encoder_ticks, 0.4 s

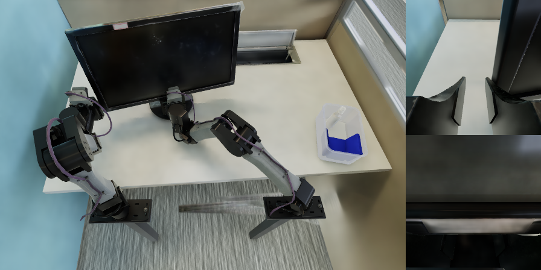R joints 52 158 105 51 38 0, 492 154 30, 97 25 -3, 25 -97 1, 52. L joints 27 94 25 65 22 2, 394 443 140, 99 9 -6, 9 -100 -1, 33. Camera -193 39 870, 51 -3 -86, -2 -100 2
2641,3843,3243,2625,2476,2053,52,2360,3114,2332,2792,2300,2072,33

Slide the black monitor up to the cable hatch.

2671,3849,3317,2600,2571,2037,11,2347,3211,2436,2751,2451,2069,35
